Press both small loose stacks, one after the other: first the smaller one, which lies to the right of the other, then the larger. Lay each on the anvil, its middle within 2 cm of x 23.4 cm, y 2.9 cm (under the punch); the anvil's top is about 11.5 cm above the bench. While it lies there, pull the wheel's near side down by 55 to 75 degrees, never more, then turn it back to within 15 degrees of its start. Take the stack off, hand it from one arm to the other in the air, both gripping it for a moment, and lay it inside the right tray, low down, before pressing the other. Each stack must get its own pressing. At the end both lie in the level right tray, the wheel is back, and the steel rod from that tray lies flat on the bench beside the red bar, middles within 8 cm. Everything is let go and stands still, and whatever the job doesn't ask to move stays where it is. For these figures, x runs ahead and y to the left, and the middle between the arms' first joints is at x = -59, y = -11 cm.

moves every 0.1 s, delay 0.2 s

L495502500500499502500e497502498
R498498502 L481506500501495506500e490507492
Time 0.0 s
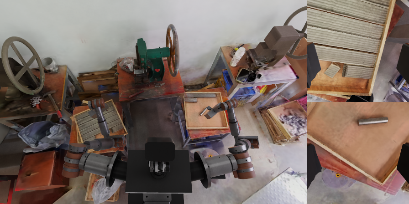C562 R623820393500597526577484561072e658794323 L396822398499597525579485559072e424802328

R498498503 L462510499503490512500e479513483
R499499502 L446512497504488519500e468518474
R499498501 L436511496506488524500e458520465
R499498501 L431507495510490527500e450520456
L437501496512495529500e444516448
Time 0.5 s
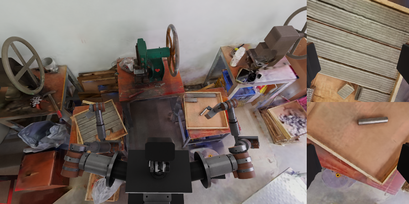C562 R623820393500597526577484561072e658794323 L377826398474592530570497571072e413807319

L450497499514501529500e440509444
L469496502515508527500e438501440
L493501501514516523500e437492440
L517511498511524517500e439483440
L539524489507529510500e442475444
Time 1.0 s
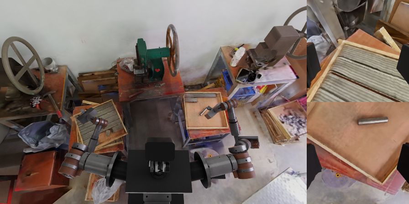C562 R623820393500597526577484561072e658794323 L352825400436555554569509572072e382812291

L555536476503531504500e446469451
L564546461498532499500e452466458
L566549448494530495500e459465466
L561546440491525493500e466468475
L550538440490521493500e473473482
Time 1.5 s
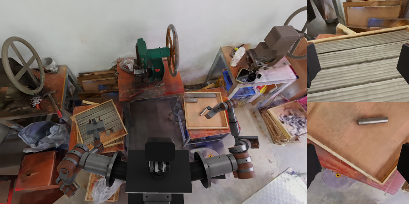C562 R623820393500597526578484561072e658794323 L378841388473543586596509526072e353798265

L536528450492515494500e481479487
L519516470495508497500e490489494
L506505489498503499500e497496498
hold
hold
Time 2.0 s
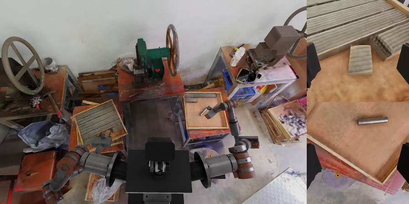C562 R623820393500597526578484561072e658794323 L398857363503557582600500496072e341786257

hold
hold
L501504506500500501473
L501507510500501501473
L502507512500501500492
L501507511
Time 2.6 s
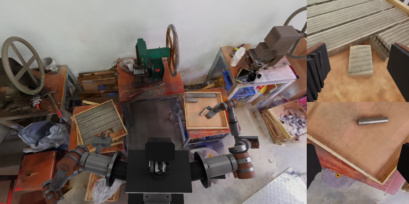C562 R623820393500597526578484561072e658794323 L398858364503556582600500496050e341787258

L501509506
L500511502
L500511501
L500509501
L500506500
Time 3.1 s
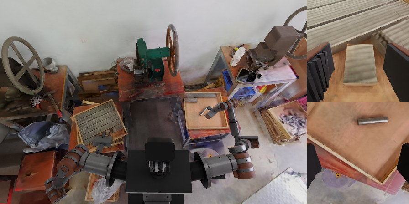C562 R623820393500597526578484561072e658794323 L399863367504557582600500495046e343790261

L500505500
L500506501
L500504501501500500460
L500501500501500500460
L500499500500500500466
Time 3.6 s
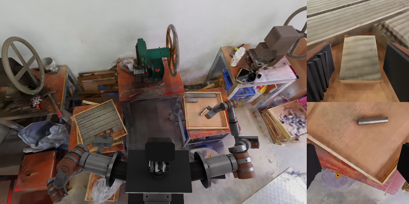C562 R623820393500597526578484561072e658794323 L399867367504557582600500495040e344791261

L500500500500500500466
L500500501500500500466
L500486501
L500472500
L500482500
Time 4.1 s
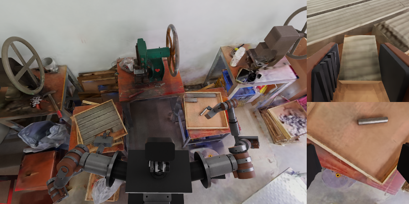C562 R623820393500597526578484561072e658794323 L399866368504556583600500495034e344791261

L500497499
hold
hold
hold
hold
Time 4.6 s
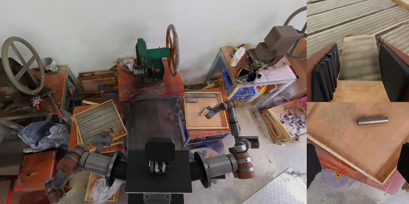C562 R623820393500597526578484561072e658794323 L399860368504556582600501495034e343789261

R494492504502501501488 L509493506501500500490
R488484508503502502488 L517487512503499500490
R480476512505503503500 L527479518504498500490
R475469516506504504500 L533474522505498500490
R473465518507504505500e486489526 L537471526506498499490
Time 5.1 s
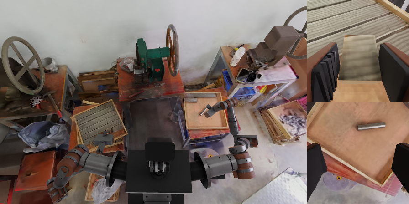C562 R620815395498596529579483559062e656794327 L404856371502554584600502496034e346793262

R472462519508504505500e487486527 L538470528505498500490
R472461519508504505500 L539469529505498500490
R471462518508504505500 L539468529505498500490
R471463518507504505500 L539469530505498499490
R471462518507504505500e483481525 L538469532505498499490
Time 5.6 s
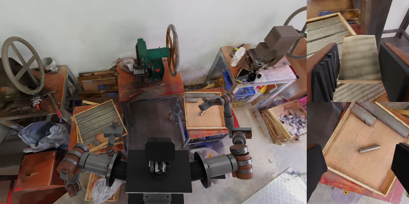C562 R605797405493590542585483549061e646788340 L423841385498546589600503500034e365806271

R471461518508504505500e485479525 L536469533504498500490
R472462518508504505500 L536468533503498499490
R471463517508504505500 L534468534503498499490
R471462517508504505500 L533469535502498499490
R471461517508504505500e481477520 L532469537
